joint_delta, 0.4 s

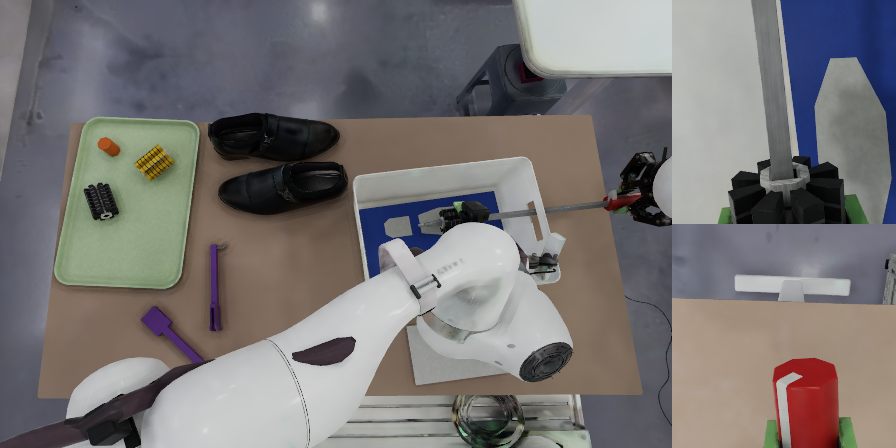R joints -54 4 38 -126 1 130 69, 519 -548 101, 0 4 -100, -99 -11 0, 29. L joints -48 43 -19 -77 68 122 -10, 489 -238 98, 70 4 -71, -71 -6 -70, 49. Camera 305 3 847, 23 -1 -97, -2 -100 0

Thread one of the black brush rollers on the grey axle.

R501500500501501499500471 L500501501501497502508521
